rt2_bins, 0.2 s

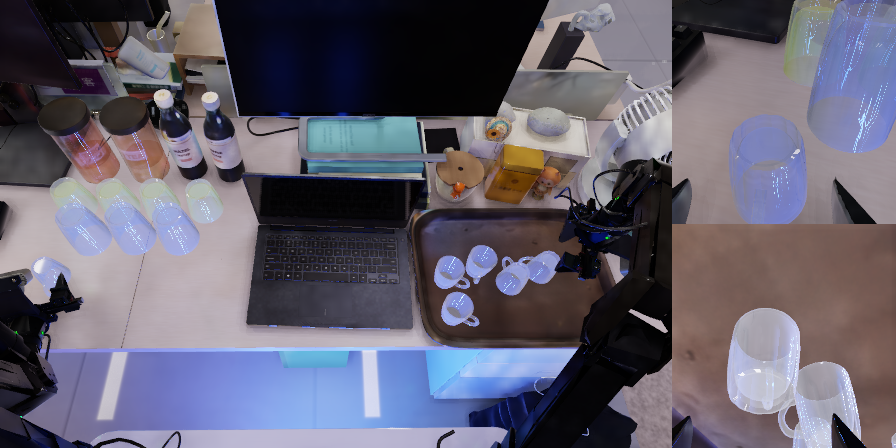R 376 -480 97, 5 15 -99, -93 37 1, 65. L 333 502 54, 92 24 -31, 26 -96 2, 67. Camera -4 -29 847, 51 -3 -86, -1 -100 2

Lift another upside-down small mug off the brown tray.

0 128 127 128 128 128 128 65 125 127 131 128 128 128 59
